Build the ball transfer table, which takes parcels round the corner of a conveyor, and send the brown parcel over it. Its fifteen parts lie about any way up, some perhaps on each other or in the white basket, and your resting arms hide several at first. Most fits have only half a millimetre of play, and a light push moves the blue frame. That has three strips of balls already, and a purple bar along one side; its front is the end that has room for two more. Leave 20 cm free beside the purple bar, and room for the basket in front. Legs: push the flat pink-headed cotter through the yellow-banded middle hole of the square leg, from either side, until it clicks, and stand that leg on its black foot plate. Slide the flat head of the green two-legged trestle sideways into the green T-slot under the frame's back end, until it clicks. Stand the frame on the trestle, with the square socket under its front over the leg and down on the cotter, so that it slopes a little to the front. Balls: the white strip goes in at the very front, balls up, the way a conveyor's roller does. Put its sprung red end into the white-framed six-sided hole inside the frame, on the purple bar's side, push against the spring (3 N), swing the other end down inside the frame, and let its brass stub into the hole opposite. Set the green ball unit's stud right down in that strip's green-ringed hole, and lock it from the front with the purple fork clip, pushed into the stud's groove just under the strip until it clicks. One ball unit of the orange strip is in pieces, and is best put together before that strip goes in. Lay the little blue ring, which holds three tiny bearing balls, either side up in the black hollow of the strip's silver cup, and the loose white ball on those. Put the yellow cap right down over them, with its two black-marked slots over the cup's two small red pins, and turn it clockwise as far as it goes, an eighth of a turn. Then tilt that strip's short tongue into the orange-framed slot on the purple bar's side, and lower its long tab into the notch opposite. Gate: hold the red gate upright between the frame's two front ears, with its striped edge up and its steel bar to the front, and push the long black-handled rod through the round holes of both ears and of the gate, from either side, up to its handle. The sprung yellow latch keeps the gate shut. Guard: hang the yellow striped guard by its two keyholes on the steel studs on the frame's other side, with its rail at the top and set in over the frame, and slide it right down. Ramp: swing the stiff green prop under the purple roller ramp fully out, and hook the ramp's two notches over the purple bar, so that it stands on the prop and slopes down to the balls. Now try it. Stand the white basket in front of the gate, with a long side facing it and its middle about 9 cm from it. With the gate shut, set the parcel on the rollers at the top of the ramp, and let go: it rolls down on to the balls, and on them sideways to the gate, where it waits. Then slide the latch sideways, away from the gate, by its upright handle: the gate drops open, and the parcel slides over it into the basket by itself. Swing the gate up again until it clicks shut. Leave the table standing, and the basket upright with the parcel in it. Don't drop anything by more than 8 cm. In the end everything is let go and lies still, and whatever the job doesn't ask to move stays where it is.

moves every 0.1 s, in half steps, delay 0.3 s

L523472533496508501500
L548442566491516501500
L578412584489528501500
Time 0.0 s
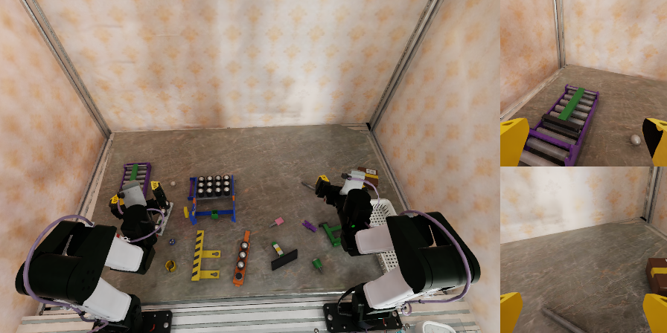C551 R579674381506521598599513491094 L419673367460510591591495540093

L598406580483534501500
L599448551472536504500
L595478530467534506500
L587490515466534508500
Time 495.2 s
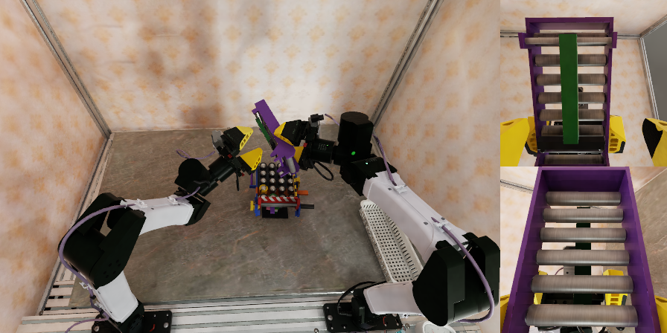C551 R524625374412520543530594516088 L510625375576467556471406484093

R538458514529514488490 L489476513475514511500
R544440512541518484490 L489452503470524516500
R549420509552520481490 L498428487470532516500
R543412503557516478490 L513430458474540517500
R538412500560514477490 L524444438475544519500
R528434503546512481490 L525476449478536516500
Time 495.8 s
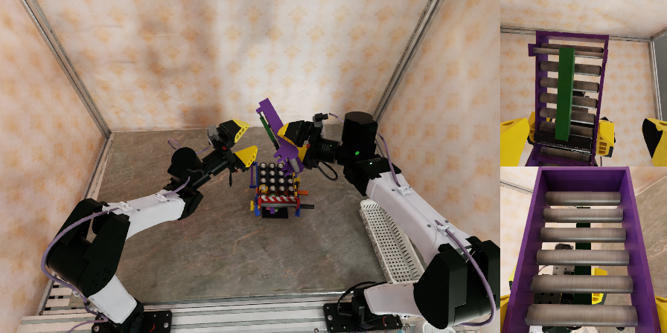C551 R527624375414521547535591522088 L507621376580476555475403493093

R523442499544510480490 L528484444484536516500
R522444497544508480490 L531482436491538516500
R521446498539508483490 L527474441496532513500
R521438492546506481490 L527462429507536511460
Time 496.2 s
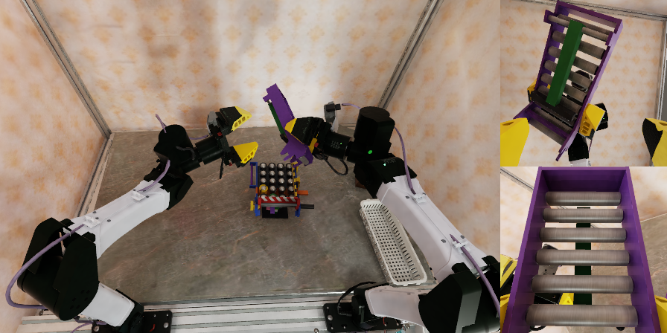C551 R531614373417517554544579543088 L509611368591487540483402505093

R519432487553504479490 L531464415513540511460
R517432480558504476490 L537480409517546512460
R516432478560502475490 L538490407519548512478
R510436474560500475490 L537514417524548510488
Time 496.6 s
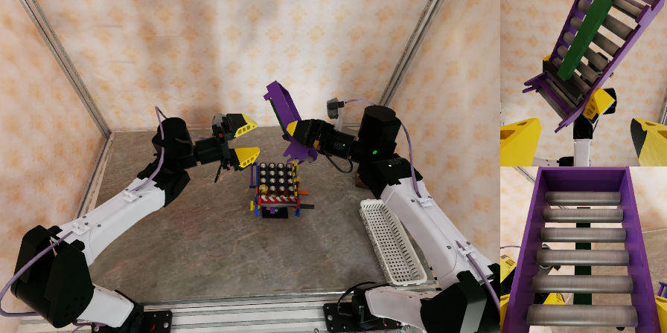C551 R532611372418516555549569553088 L511609361596493527490401510064

R507440473560498475490 L537534424527548509500
R506450481545498483490 L528526446522536505500
R502456482540498486490 L526554464515530507500
R500458481538496485490 L528582479510526507500
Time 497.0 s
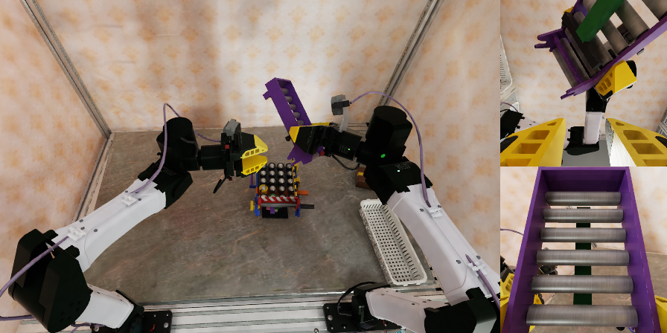C551 R533606368418511556554548569088 L515610348600498505497400504032

R499458477540496486490 L530604484508526509500
R500456473542494486490 L528612490506522508500
R499456470544494487490 L521604492506518506500
R498460472544492487490 L517596493510516503500
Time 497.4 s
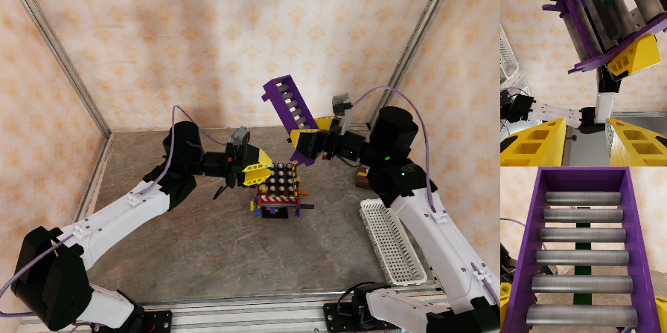C551 R534603365417509556555530578088 L518618342599501489501400497032

R495464471547492484490 L516566495510512501500
R493466468552490481490 L516540497509510499500
R492468466557490480490 L513516498509508497500
R489470461559488481490 L513512498507506498500
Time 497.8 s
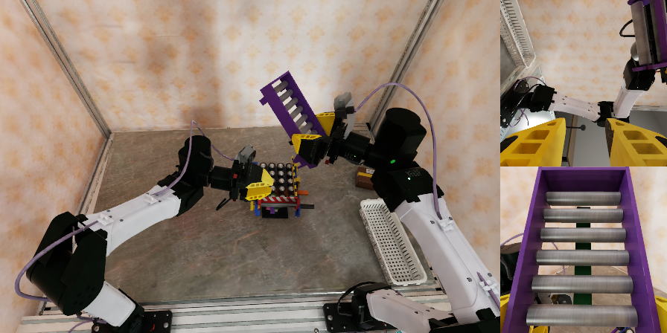C551 R533600361416506553554515583088 L519631341598505483505400497032

R487476460560486481490 L513514498504504499500
R487484460559486481490 L513516500
R487488462558486483490 L511514499
R486490464558486483490 L506508500
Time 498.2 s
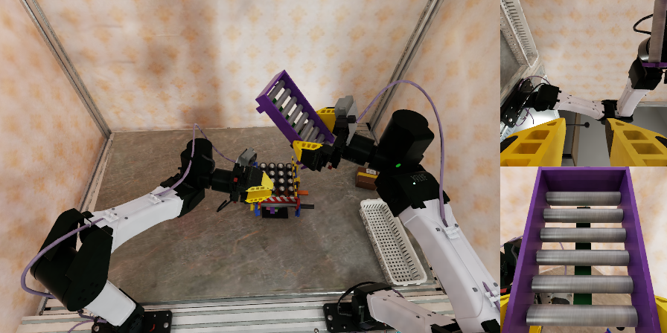C551 R533597356413502549549490587088 L519633341598505481504400494032

R486492464558486483490
R486494464560486483490
R488498465559486485490
R488500465557486485490
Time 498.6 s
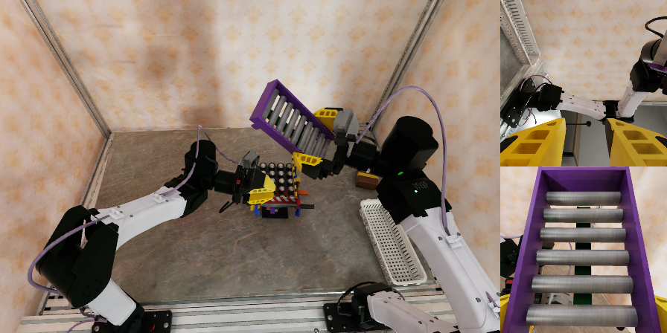C551 R531596350409499542540464584088 L521635340598505480504400493032

R488504465557488487490
R488506465557488487490
R489512467556488489490
R491514470556488489490
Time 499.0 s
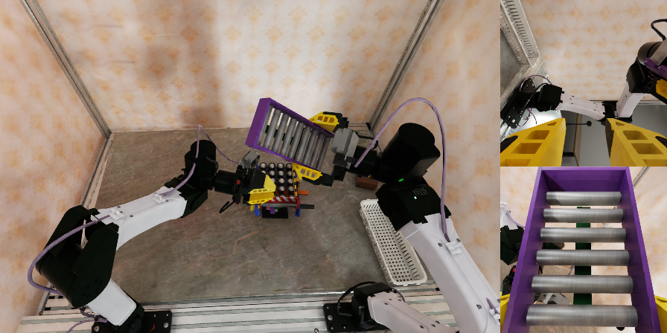C551 R530596345406496534529439574088 L521635340598505480504400493032

R492520472556488490490
R492522472556488490490
R493526475556490490490
R495530477556490490490
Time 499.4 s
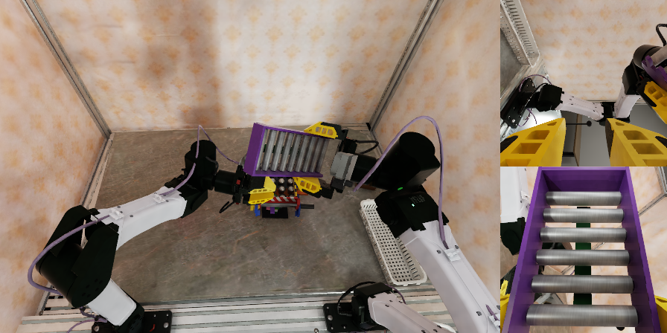C551 R529598339403494525520420557088 L521635340598505480504400493032

R496538480555492492490
R497546482555492492490
R502558488555494492490
R505566491554496494490
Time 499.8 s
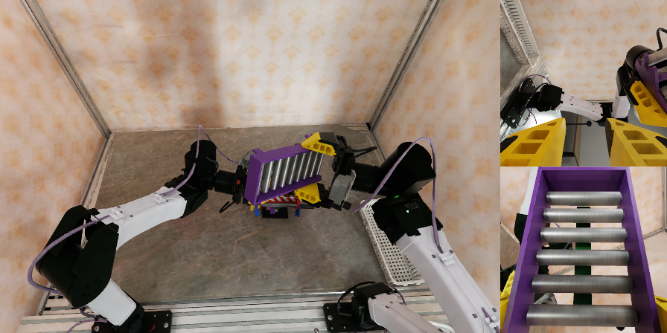C551 R528603334401494516512407534088 L521635340598505480504400493032

R510576501548502494490
R513582511541508496490
R515578518535512496490
R512556516524510497490
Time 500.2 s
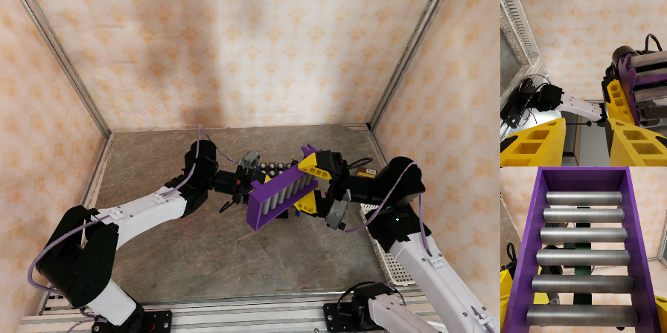C551 R528613330400494507506401510088 L521635340598505480504400493032

R515544519515512499490
R515540524508514501490
R517546526499516502490
R513544525496516501490
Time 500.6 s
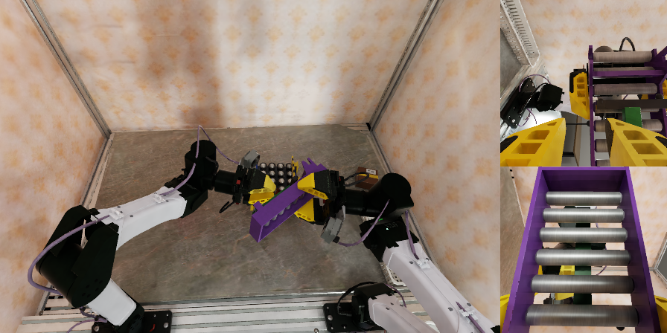C551 R530624330400495508504400492088 L521635340598505480504400493032

R510536526493516502490
R510532526491516501490
R510530528491516501490
R509530530491516501490
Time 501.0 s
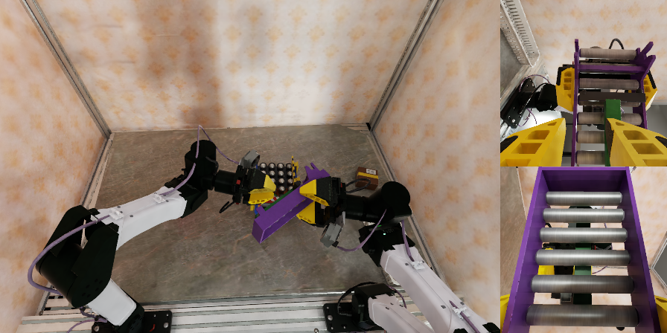C551 R532630331401495511504401488088 L521635340598505480504400493032

R509530530489516501490
R511532533489516503490
R511528531487516502490
R507524530487516502490
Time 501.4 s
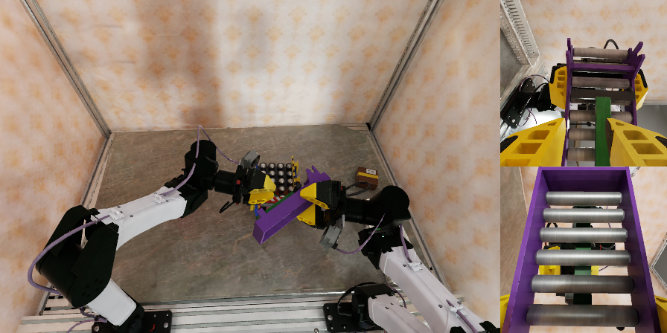C551 R532632331401495513504401487088 L521635340598505480504400493032

R507516525487514502490
R505516525487514502490
R505514525487514502490
R505514525487514502490
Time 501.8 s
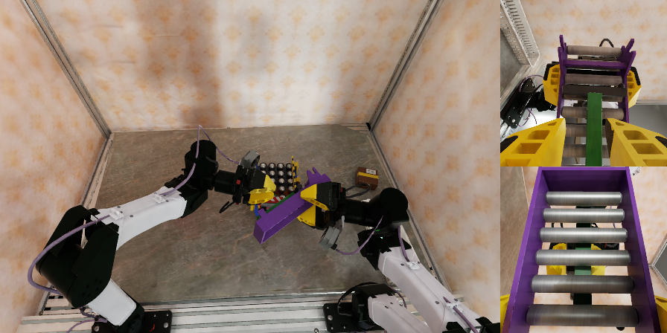C551 R533634332401495514504401487088 L521635340598505480504400493032

R505514523489512503490
R505512518489510501490
R502510513491506501490
R502502507494502500490
R501502504
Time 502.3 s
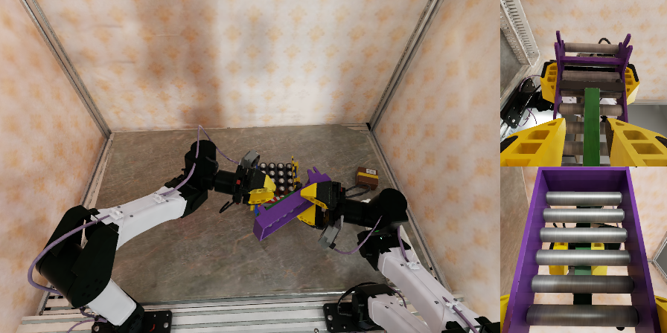C551 R533635334402494519504401489088 L521635340598505480504400493032

hold
hold
hold
R499498497
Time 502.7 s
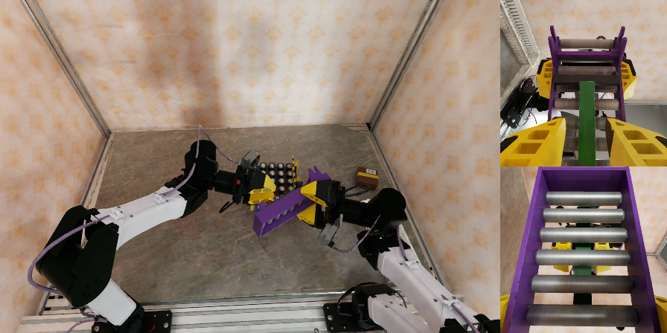C551 R534636336402495521504400492088 L521635340598505480504400493032

R499496497
R499496497
R499496497
R499496497
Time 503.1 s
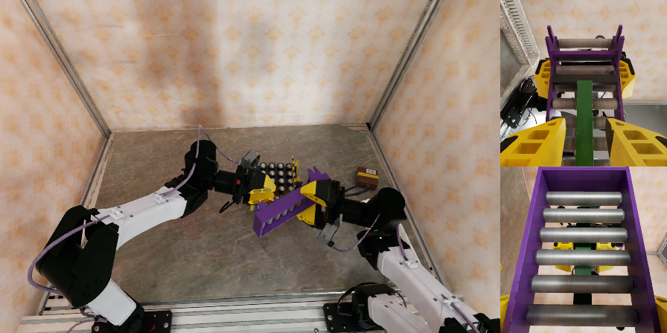C551 R534636336402495521504400493088 L521635340598505480504400493032

R499496497
R499496497 L506500500
R499496497 L513502498
R499496497 L518502497498500499500
R499496497 L520502502
R499496497 L521502507
R501496498 L520500510
R500496500 L515494511504494495500
R500496500 L510488514506494495500
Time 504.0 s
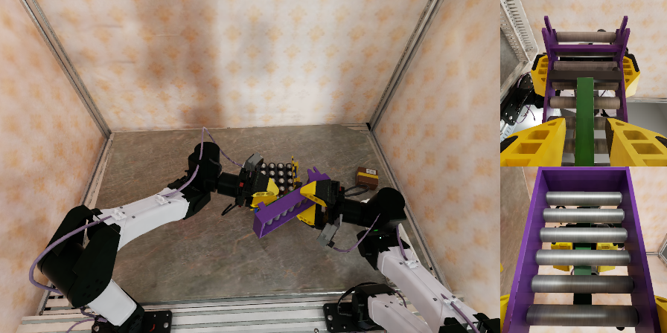C551 R533637336402495520504400493088 L523636338597505477504400495032

L508488515506494494500
L506490514506494495500
L506490514506494495500
L506490514506496495500
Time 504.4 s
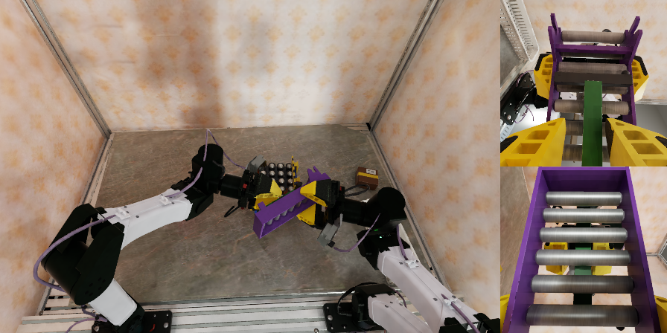C551 R533636335402495520504400493088 L524637338597505477505400497032

L505492512506496495500
L503492509505498497500
L501488504
L501490503
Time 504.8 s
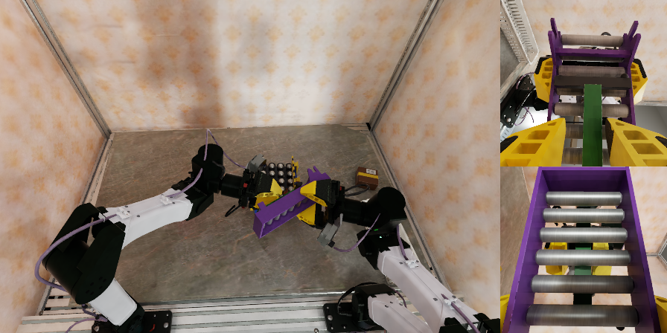C551 R533636335402495520504400493088 L525637338597505478504400496032

L499494502
hold
hold
L505500497
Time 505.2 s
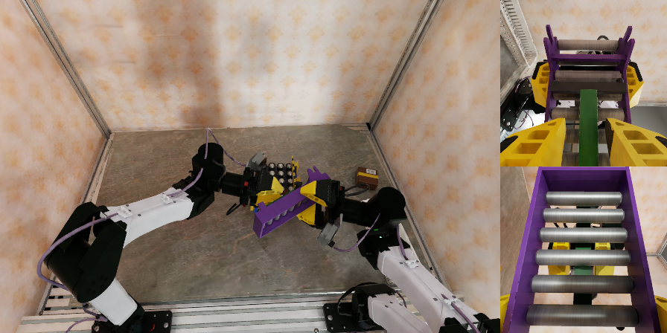C551 R533636335402495520504400493088 L525636339598504479503400495032

L509502497
L514502496
L516504495
L518506497
L518508497
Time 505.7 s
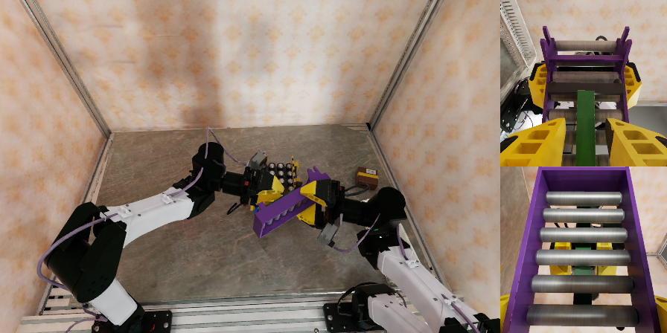C551 R533636335402495520504400493088 L526635339598504479503400494032

L513506500
L506504500
L504504501
L502504501
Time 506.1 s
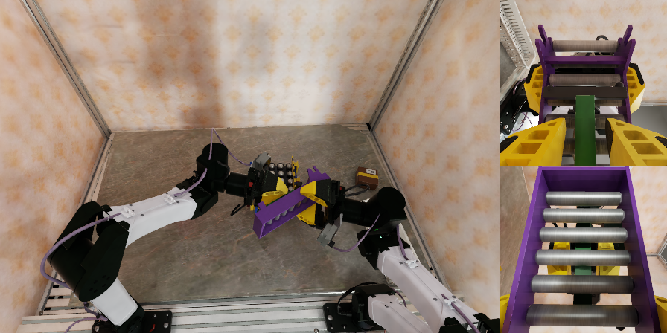C551 R533636335402495520504400493088 L528635339598504479503400494032

L502504501
L502504501
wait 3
L507500498
L512500495
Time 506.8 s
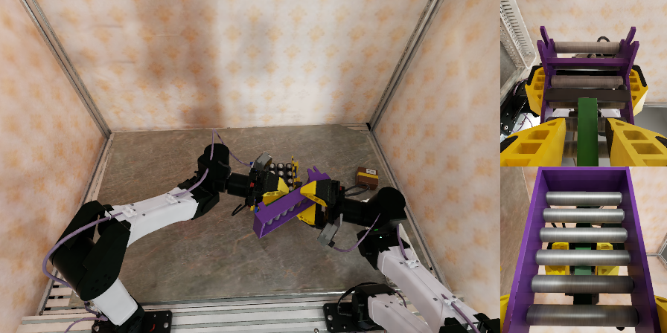C551 R533636335402495520504400493088 L529636339598504479503400494032

L516500495
L514502496
L508500501
hold
hold
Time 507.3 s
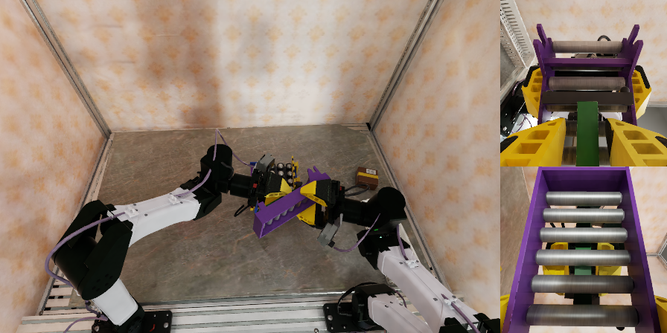C551 R533636335402495520504400493088 L531636338598504479503400494032

hold
L500502500500498500468
L500500500500500500468
L498502499498500499486
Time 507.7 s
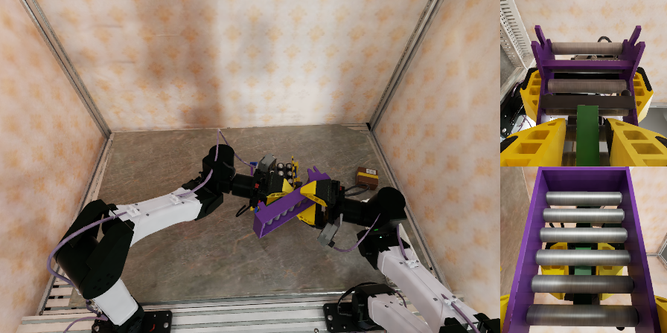C551 R533636335402495520504400493088 L531636338598504479503400494032

L498502499498500499485
L498502499498500499485
hold
hold
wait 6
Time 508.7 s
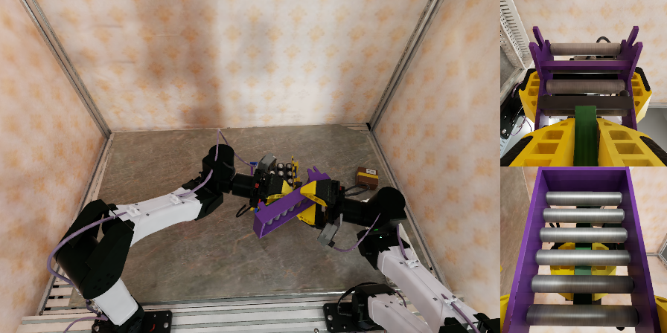C551 R533636335402495520503400493088 L531635338598504479503400494016

hold
hold
R496496505500504500490 L489490513503490499490
R493492508499508502490 L479476525505482497490
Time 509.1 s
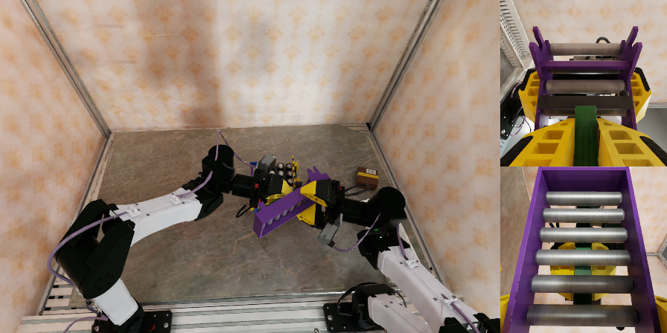C551 R533636335402495520503400493088 L531635338598504479502400494016

R493490517499512502490 L474474536505474497490
R493486523501516503490 L470472547505468497490
R493484523501516503490 L467472552505464497490
R492482525501516503490 L466474554503464497490
